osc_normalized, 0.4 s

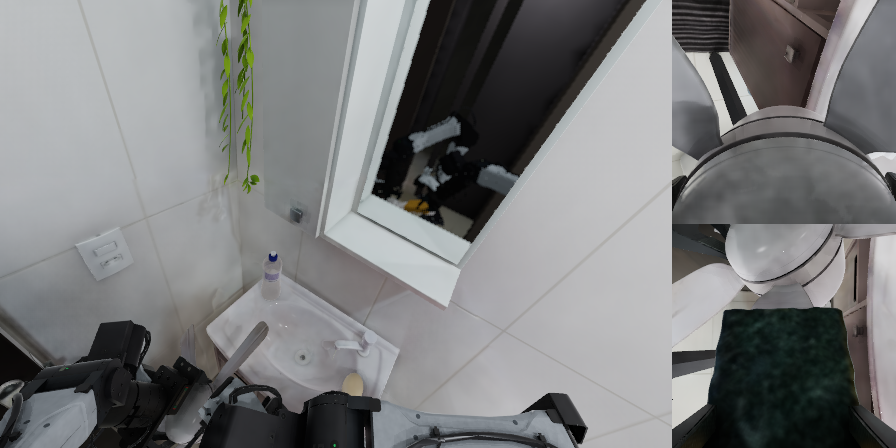R 157 22 230, 35 30 -89, 59 -81 -4, 57. L 265 105 147, 3 -50 -87, 66 -64 39, 93. Camera 48 23 763, 67 -42 -61, -39 -90 19

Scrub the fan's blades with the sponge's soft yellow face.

[-0.179, -0.134, 0.070, 0.027, -0.043, -0.011, 0.14, 0.000, 0.000, 0.000, 0.000, 0.000, 0.000, -0.52]
